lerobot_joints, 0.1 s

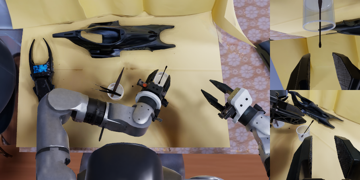R joints 8 -76 26 3 65 -33 40, 242 -196 113, 63 73 -24, 75 -66 -2, 29. L joints -74 22 -97 -13 91 7 -70, 279 -77 76, 76 -38 -52, 45 89 1, 29. Camera 101 -8 970, 15 0 -99, 1 -100 0
{"right_j1.pos": 7.8, "right_j2.pos": -76.0, "right_j3.pos": 26.3, "right_j4.pos": 2.6, "right_j5.pos": 65.2, "right_j6.pos": -32.5, "right_j7.pos": 40.1, "right_grip.pos": 36, "left_j1.pos": -73.8, "left_j2.pos": 22.3, "left_j3.pos": -97.5, "left_j4.pos": -13.5, "left_j5.pos": 90.8, "left_j6.pos": 6.9, "left_j7.pos": -70.2, "left_grip.pos": 35}

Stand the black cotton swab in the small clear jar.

{"right_j1.pos": 7.8, "right_j2.pos": -76.0, "right_j3.pos": 26.3, "right_j4.pos": 2.6, "right_j5.pos": 65.2, "right_j6.pos": -32.5, "right_j7.pos": 40.1, "right_grip.pos": 36, "left_j1.pos": -81.7, "left_j2.pos": 33.7, "left_j3.pos": -92.0, "left_j4.pos": -33.5, "left_j5.pos": 80.0, "left_j6.pos": 3.0, "left_j7.pos": -77.1, "left_grip.pos": 37}
